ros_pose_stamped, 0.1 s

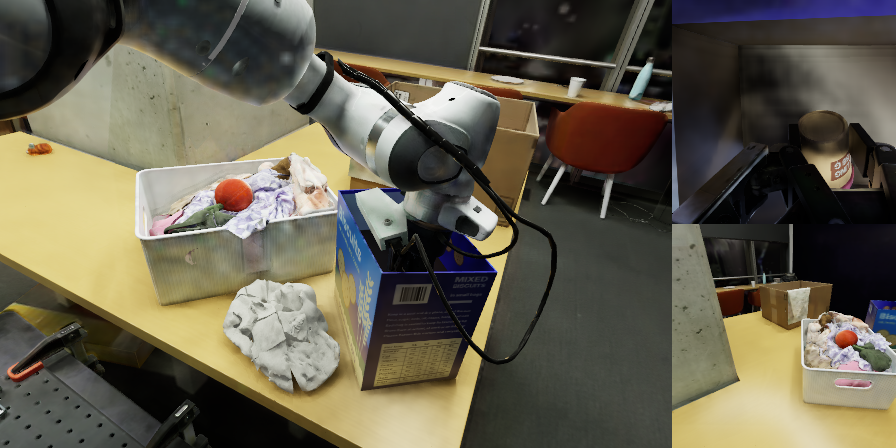R 664 -284 99, -12 8 -99, 72 69 -3, 41. Camera 174 -438 542, 74 43 -51, 54 -84 7
pose: {position: {x: 0.6636, y: -0.2839, z: 0.0989}, orientation: {x: -0.393, y: -0.917, z: -0.013, w: 0.072}}
gripper: {position: 0.0405}

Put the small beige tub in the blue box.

pose: {position: {x: 0.6726, y: -0.2889, z: 0.0843}, orientation: {x: -0.380, y: -0.922, z: -0.024, w: 0.065}}
gripper: {position: 0.0014}
